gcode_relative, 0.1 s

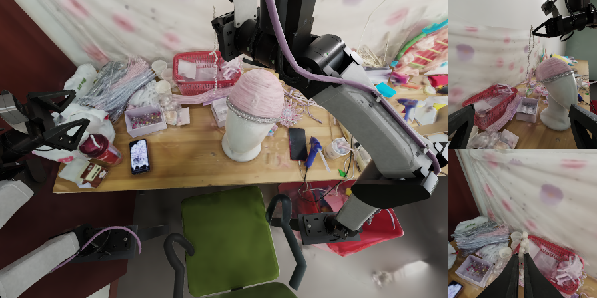R 447 -19 445, 79 56 -26, 58 -82 -3, 4. L 308 318 352, 51 -85 12, -86 -51 2, 90. Camera 51 0 714, 35 -5 -93, -6 -100 3

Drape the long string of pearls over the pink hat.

T1 G91 G1 X3.4 Y-1.2 Z-2.7 A-0.4 B-0.1 C0.0 S0.0
